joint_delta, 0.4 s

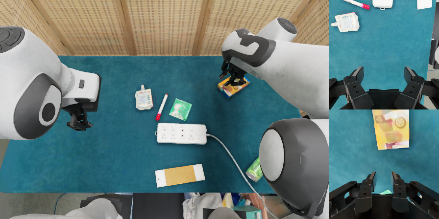R joints 6 20 -10 -117 26 134 -9, 594 -245 137, 2 25 -97, -85 -51 -15, 28. L joints 0 -41 0 -153 -2 113 42, 336 243 313, 2 -3 -100, -100 -7 -2, 72. Camera 146 -6 854, 37 3 -93, 7 -100 0

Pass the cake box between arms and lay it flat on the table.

R463609486551467629397557 L503500498500501499499501
